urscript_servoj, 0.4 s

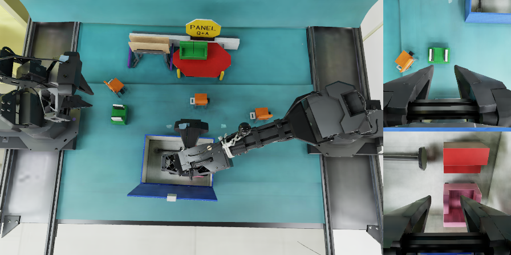R joints 16 35 -13 -1 69 109, -141 9 50, 1 -1 -100, -4 -100 1, 38. L joints 8 -52 47 -5 64 8, 14 267 229, -1 -48 -88, -100 0 1, 27. Camera -205 1 869, 22 0 -97, 2 -100 0
servoj([0.2799, 0.6105, -0.2335, -0.0143, 1.2043, 1.9046]) # right
rq_move(110) # right
servoj([0.1402, -0.9025, 0.8239, -0.0836, 1.1257, 0.1434]) # left
rq_move(154) # left

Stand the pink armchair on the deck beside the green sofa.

servoj([0.2793, 0.6189, -0.2409, -0.0139, 1.2071, 1.9055]) # right
rq_move(113) # right
rq_move(152) # left
